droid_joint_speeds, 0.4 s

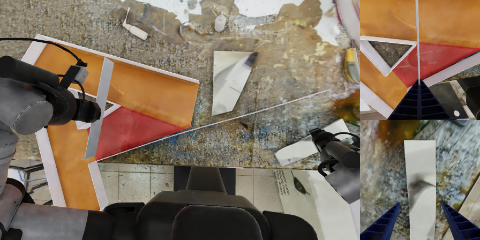R joints -41 -132 39 -142 -98 61 13, 224 -397 51, 16 -27 -95, -87 -48 -1, 80. L joints 39 128 71 -94 123 103 70, 321 326 203, 0 -1 -100, -20 -98 0, 2. Camera 302 -1 782, 0 11 -99, 1 -99 -11

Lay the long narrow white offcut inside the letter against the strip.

[0.03, 0.04, -0.04, -0.01, 0.05, 0.04, 0.07, 0.22, -0.02, 0.00, -0.03, 0.01, 0.00, 0.00, 0.02, 1.00]
